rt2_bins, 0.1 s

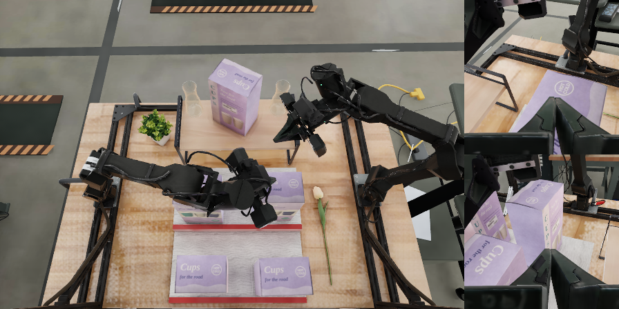R 57 -105 331, -40 84 -37, 91 40 -8, 0. L -58 -82 327, 38 -79 -48, -91 -40 -7, 0. Camera -303 11 1023, 42 1 -91, 0 -100 -1

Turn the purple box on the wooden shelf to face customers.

0 132 130 131 128 129 126 255 132 129 130 128 128 127 255
